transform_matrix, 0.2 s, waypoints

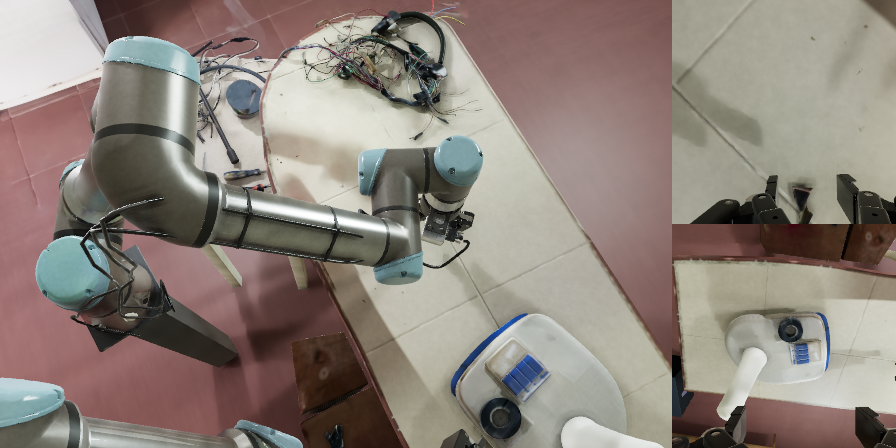R 372 -333 434, 49 -2 -87, 0 100 -2, 87. L 616 32 53, 0 -2 -100, -62 79 -2, 51. Camera 250 -163 1149, 18 27 -95, 83 -55 0
right matrix: -0.870 0.002 0.493 0.372 -0.009 1.000 -0.021 -0.333 -0.493 -0.023 -0.870 0.434; gripper: 0.087
left matrix: -0.787 -0.617 0.003 0.616 -0.617 0.786 -0.024 0.032 0.012 -0.021 -1.000 0.053; gripper: 0.051

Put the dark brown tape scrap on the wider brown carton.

left matrix: -0.797 -0.604 0.002 0.633 -0.604 0.797 0.001 0.048 -0.002 -0.001 -1.000 0.050
